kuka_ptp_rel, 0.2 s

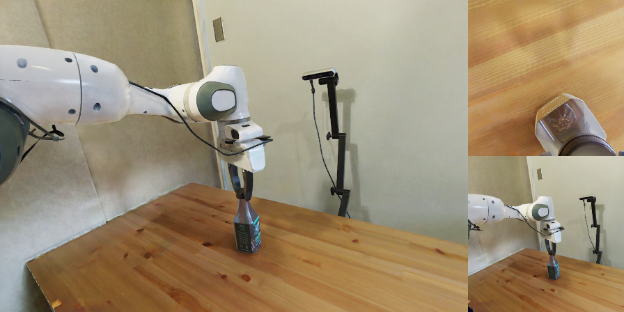R joints -8 22 0 -78 -1 101 62, 673 -104 186, 0 -1 -100, -42 -91 1, 49. Camera 168 -477 472, 76 59 -27, 58 -81 -12

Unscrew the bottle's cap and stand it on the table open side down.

GRIP(32.3)
